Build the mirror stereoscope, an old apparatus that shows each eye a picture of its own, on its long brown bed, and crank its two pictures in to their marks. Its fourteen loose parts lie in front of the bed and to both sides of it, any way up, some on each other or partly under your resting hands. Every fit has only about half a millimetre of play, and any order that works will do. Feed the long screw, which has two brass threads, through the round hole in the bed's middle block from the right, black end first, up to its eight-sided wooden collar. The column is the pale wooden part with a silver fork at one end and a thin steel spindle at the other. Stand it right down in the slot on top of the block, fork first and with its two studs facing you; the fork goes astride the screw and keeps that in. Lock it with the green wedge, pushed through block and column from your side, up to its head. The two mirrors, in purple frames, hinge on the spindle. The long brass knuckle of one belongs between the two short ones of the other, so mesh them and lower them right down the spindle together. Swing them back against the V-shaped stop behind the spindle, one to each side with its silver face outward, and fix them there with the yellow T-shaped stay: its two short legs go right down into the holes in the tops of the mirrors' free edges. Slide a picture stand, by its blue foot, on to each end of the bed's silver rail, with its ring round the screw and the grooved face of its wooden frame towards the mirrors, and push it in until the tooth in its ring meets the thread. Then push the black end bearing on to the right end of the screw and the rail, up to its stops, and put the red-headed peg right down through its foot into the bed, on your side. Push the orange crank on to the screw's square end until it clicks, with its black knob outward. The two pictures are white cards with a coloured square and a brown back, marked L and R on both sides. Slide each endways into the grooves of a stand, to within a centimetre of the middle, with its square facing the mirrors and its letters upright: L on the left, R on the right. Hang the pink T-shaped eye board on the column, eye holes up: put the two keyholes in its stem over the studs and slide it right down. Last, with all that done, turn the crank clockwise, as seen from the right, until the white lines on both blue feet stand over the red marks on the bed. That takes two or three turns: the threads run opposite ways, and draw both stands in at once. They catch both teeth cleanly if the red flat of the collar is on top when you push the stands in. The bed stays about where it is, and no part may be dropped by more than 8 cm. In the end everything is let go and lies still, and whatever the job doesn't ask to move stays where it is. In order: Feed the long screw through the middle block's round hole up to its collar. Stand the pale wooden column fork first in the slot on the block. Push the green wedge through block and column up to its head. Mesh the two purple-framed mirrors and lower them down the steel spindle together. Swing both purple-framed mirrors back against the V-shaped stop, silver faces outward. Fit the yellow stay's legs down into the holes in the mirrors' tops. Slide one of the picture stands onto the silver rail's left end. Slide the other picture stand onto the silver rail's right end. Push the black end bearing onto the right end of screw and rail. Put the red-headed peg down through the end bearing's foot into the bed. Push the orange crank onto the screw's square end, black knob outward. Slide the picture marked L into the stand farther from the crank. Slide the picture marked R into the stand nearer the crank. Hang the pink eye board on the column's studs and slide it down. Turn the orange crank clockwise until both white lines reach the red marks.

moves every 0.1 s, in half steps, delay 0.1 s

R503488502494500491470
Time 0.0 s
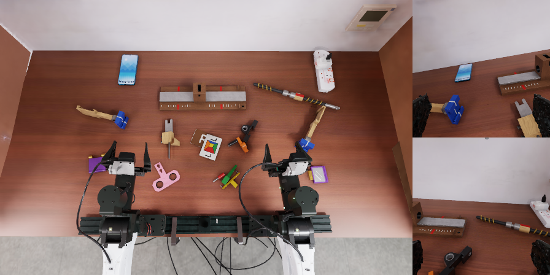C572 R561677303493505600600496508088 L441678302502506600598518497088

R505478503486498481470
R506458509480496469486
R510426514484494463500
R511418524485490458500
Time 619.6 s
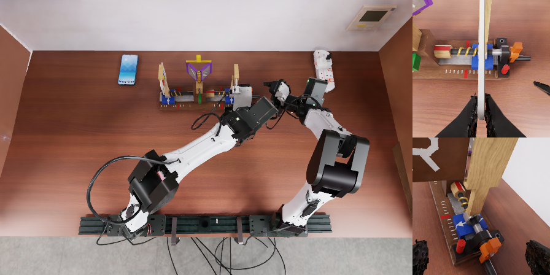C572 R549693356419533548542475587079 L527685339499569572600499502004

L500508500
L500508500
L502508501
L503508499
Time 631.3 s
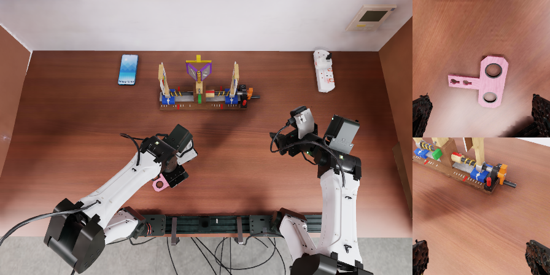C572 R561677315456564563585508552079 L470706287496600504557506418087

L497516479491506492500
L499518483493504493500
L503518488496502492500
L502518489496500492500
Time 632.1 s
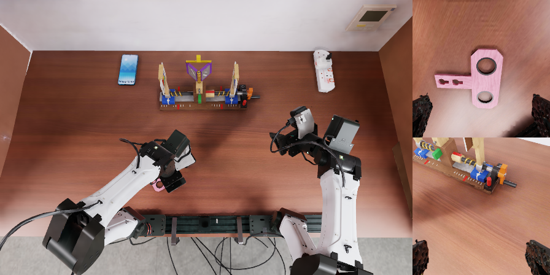C572 R561677315456564563585508552079 L468711284496600501554503416087

L504504493496500492500
L506502494496500492500
L506502494496500492500
L505502496496500492500
L503502495497500493500
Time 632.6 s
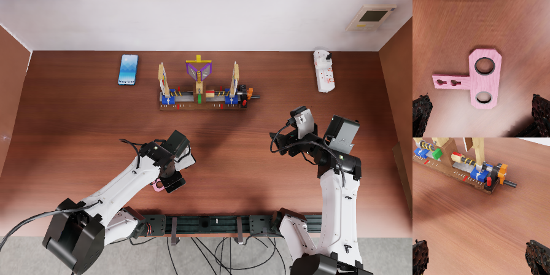C572 R561677315456564563585508552079 L468711283497600500554501416087

L502502497
hold
hold
hold
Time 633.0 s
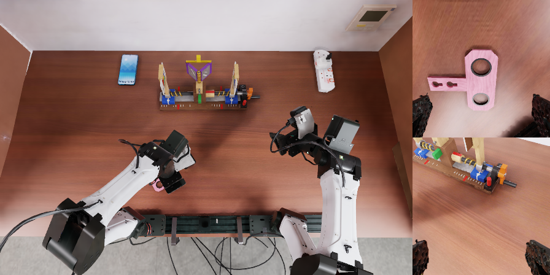C572 R561677315456564563585508552079 L468712282500600498554499416087

hold
hold
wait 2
L504522498502502501500
L508544498502506501500
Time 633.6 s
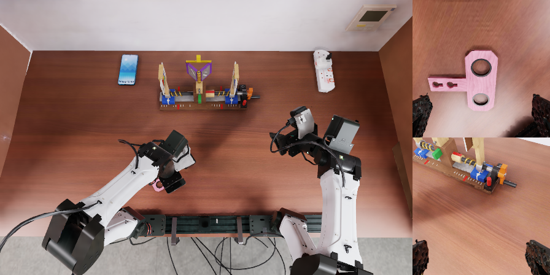C572 R561677315456564563585508552079 L469712283501600500554499416087

L504540493499506504500
L499544490496506507500
L500544493497504508500
L499544494497504508500
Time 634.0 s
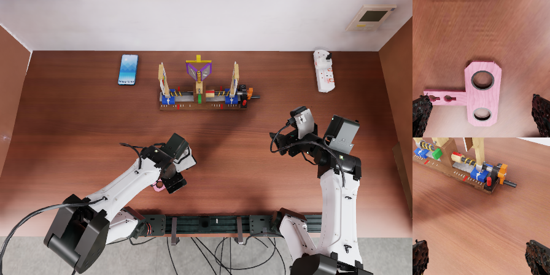C572 R561677315456564563585508552079 L470718284502600502553501415087

L498540492497504508500
L497534493497504508500
L497530491496502507500
L496528492496502507500
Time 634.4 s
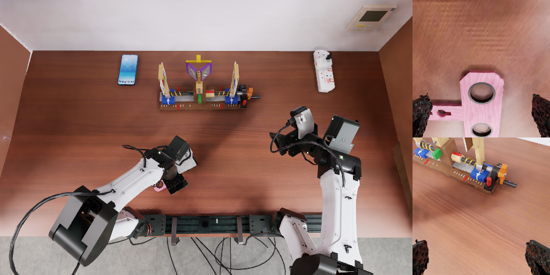C572 R561677315456564563585508552079 L470723284502600502553500415087

L497522493498502506500
L497520493498502506500
L497522493497502508500
L497522493496502507500
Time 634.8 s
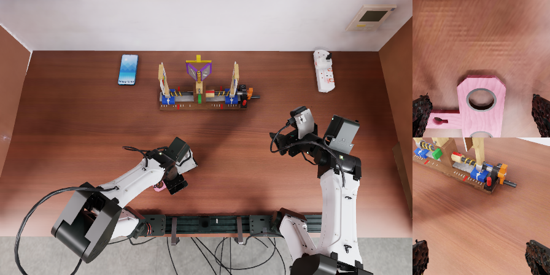C572 R561677315456564563585508552079 L470725283502600502553501415087

L494516494496500507500
L493510496495498504500
L493508496
L496508495
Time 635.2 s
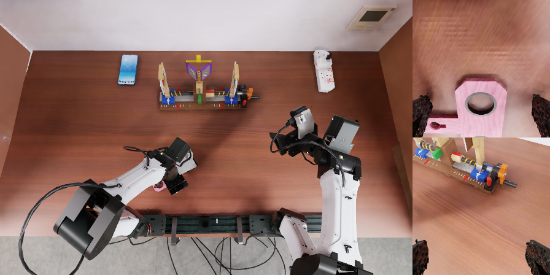C572 R561677315456564563585508552079 L470727283502600501553500415087

L496508495
L496508495
L496508495
L495506497
L497504498
hold
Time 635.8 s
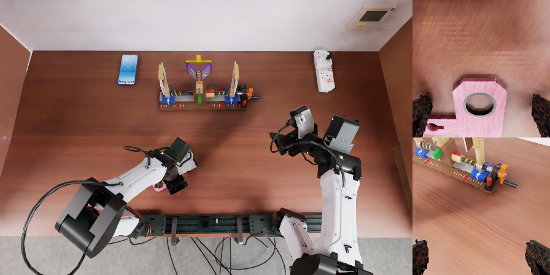C572 R561677315456564563585508552079 L469727283501600500553500415087

hold
L498502499501500503460
L498502499501500503460
L498502499499500502460
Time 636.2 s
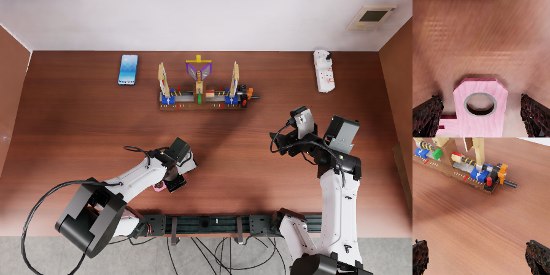C572 R561677315456564563585508552079 L469727283500600500553500415057

L498502499499500502460
L498502499500500500460
L498502499500500500460
L498502499499500502460
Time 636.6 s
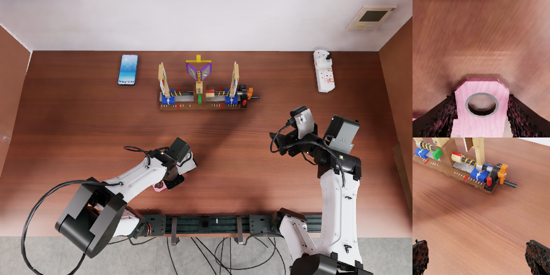C572 R561677315456564563585508552079 L469727283500600500553500415043

L506460509505500496490
L512420518508498491490
L512410515507500493490
L514418519509500494490
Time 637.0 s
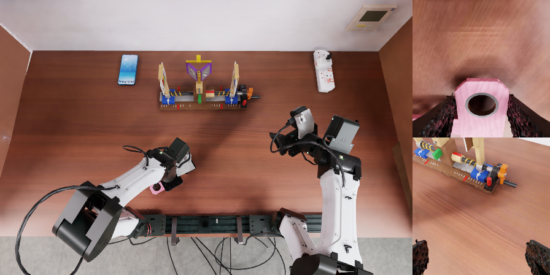C572 R561677315456564563585508552079 L468723281498600497553498415043

L509450511505500496490
L509470511505500496490
L512474518509500494490
L512476518509500494490
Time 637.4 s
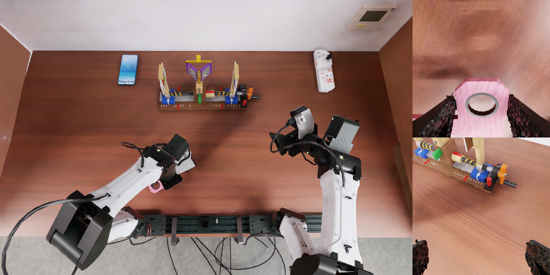C572 R561677315456564563585508552079 L468718281498600497553498415043

L513476516507500493490
L513476516507500493490
L510480514506500494490
L507488507
L503494502
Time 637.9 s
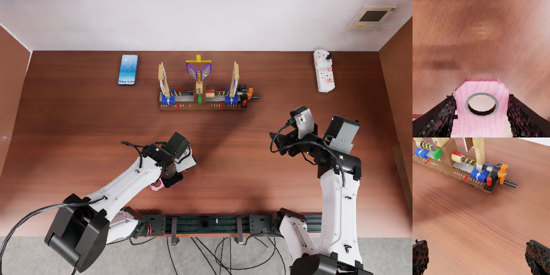C572 R561677315456564563585508552079 L469715283500600500553500415043

hold
hold
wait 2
R481512521501492503500 L505498511504490493490
R463524540501484506500 L510496521508480491490
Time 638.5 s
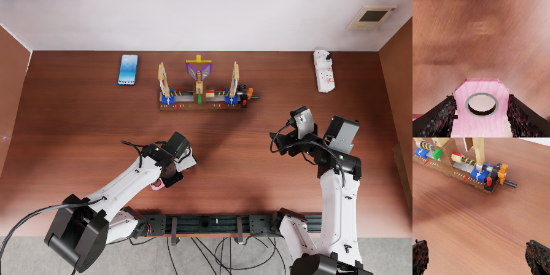C572 R561677316456564563585507552079 L470715283501600500553500415043

R461530541498484506500 L508496520508478491490
R449534540497482508500 L508500520507472490490
R443530546504480508500 L508502520508468488490
R438532545503480509500 L508504517506468487490
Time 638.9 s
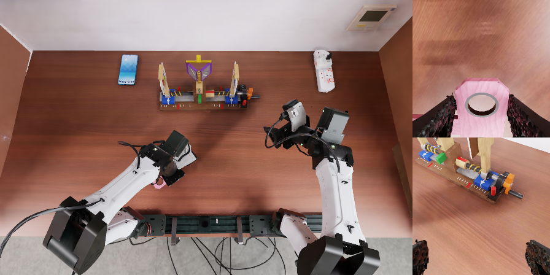C572 R556680323450561562580506560079 L471714286505600505560501420043

R435540543502482508500 L508504517507466486490
R431540545503484507500 L506506516506462484490
R446534531499488504500 L503510507501468488490
R443540524498488506500 L502506508501468488490
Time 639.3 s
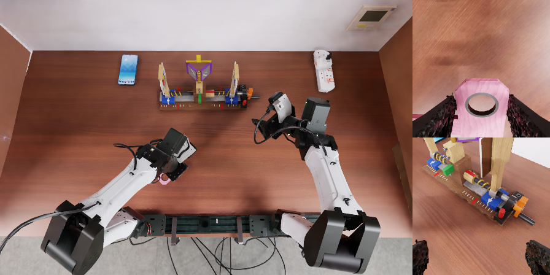C572 R546683332442555560573504568079 L474712291513598513572500430043

R437540530501486506500 L507502514503468485490
R436542524499486504500 L506500516506470484490
R430550515496484507500 L506496516504470483490
R425546515500484507500 L507494519504470483490
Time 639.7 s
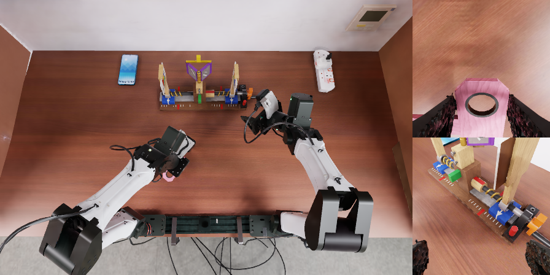C572 R538688337436552557568502574079 L477710295519596520580497440043

R423548511497484508500 L507494519504472483490
R421554503496482507500 L507490522503470481490
R418554500497482508500 L508486524504470479490
R423552497496482507500 L509488523503472481490
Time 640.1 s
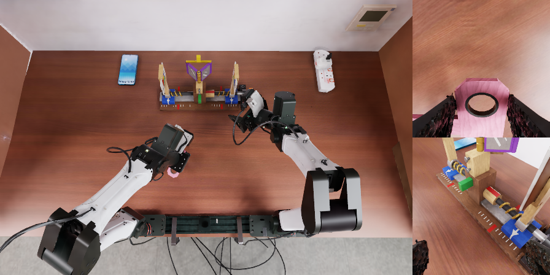C572 R526693341429547553560500580079 L479706300525593527587491451043

R427552490494484506500 L509484526504468476490
R430546489496486507500 L510480531504464472490
R450534488497490505500 L508472534505460467490
R471530486492494502500 L508474532503460466490
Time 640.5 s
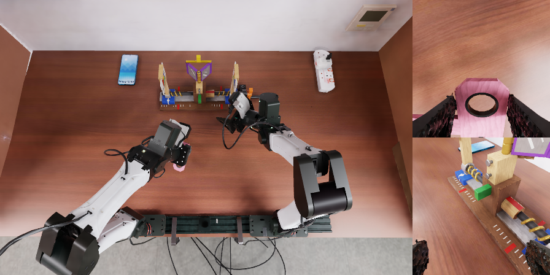C572 R515698341423544547553500585079 L482702305533587537591482463043

R487522491493498500500 L507474529500460464490
R489516495 L506474528498462463490
R489516495 L502474526498462463490
R489516495 L503470524499464461490
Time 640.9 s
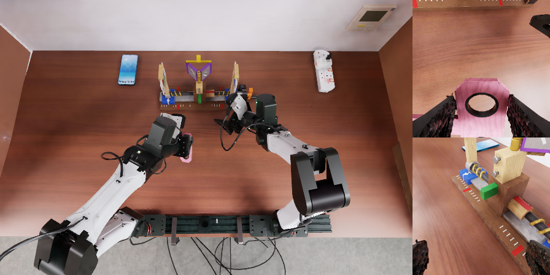C572 R514699340423544546552502585079 L484694312541578548591466479043

R491514496 L502470523498464460490
R494508498 L500472522496466459490
L498476525495466458490
L497478527496468459490
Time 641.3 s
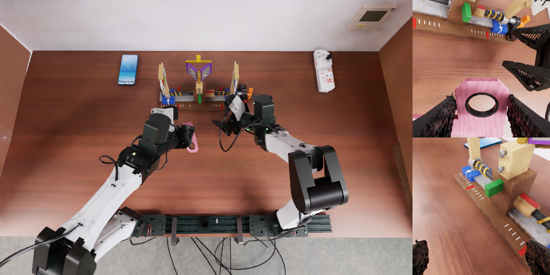C572 R513701339422545544551504586079 L485685318547565560584447491043

L498486535498466460490
L501494542498466463490
L500506553499462468490
L499524567497458472490
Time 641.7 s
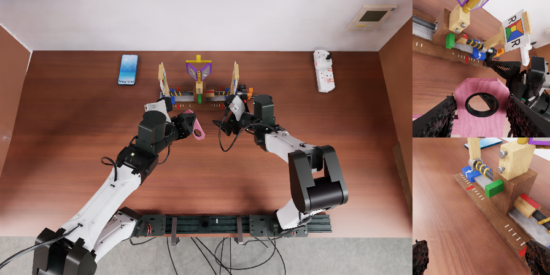C572 R513701339422545544551504586079 L487675326551548571571429497043

L495540572497454476490
L497544570500452478490
L497542563503452478490
L493540558504452476490
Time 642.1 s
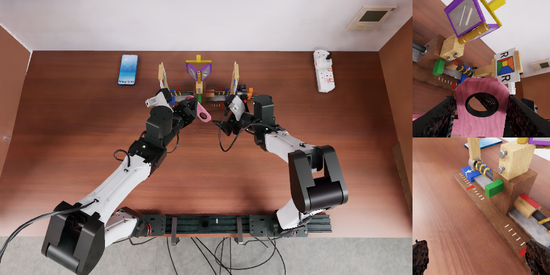C572 R513701339422545544551503586079 L489675338543536583558419505043

L488542550503454473490
L487542544504454472490
L488542535506456470490
L486544529507458468490
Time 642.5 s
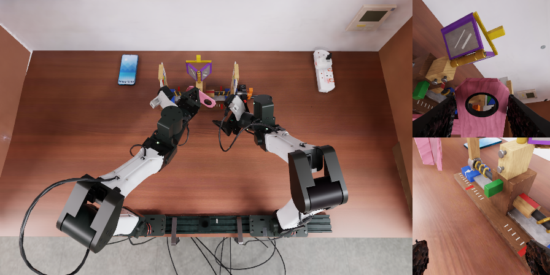C572 R513701340423545545551503586079 L490675348530522593543410507043

L483546522505460467490
L482550517503462466490
L480552508504464465490
L479550506507464464490
